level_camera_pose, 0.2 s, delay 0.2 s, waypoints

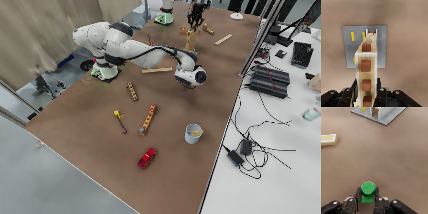R 202 818 826, -3 74 67, 100 0 4, 28. L 255 596 1186, -10 98 -15, 83 0 -56, 32. Camera 850, -1 82 58, 100 1 0
R551705457497574567600500504028 L564649546490598485583500444032

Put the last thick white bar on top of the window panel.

R551707456498575566600499504000 L564649546491599486583500445000
